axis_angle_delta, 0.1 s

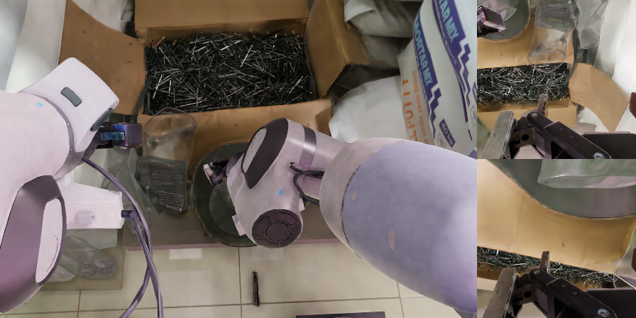R 412 -35 254, 66 13 -74, -33 93 -13, 88. L 342 175 501, 46 -1 -89, 2 100 0, 88. Camera 81 -16 1030, 37 -3 -93, -4 -100 1

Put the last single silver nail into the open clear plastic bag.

right position: -0.1 -0.1 0.4; rotation: -0.70 -0.68 0.23 0.2; gripper: 8.7
left gripper: 8.8
